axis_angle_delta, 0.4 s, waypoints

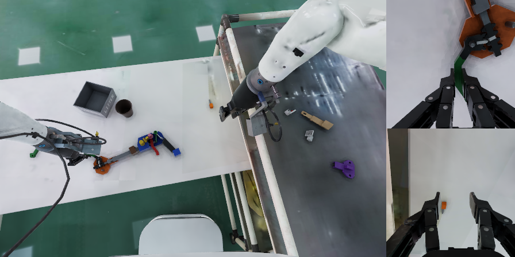R 391 -163 182, 2 10 -99, -31 95 9, 41. L 286 386 27, 1 1 -100, -100 2 -1, 10. Camera 138 0 809, 32 -6 -95, -2 -100 5

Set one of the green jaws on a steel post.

right position: 0.0 0.0 0.0; rotation: 0.32 0.95 0.02 0.1; gripper: 4.2
left position: 0.0 0.0 -0.2; gripper: 0.0
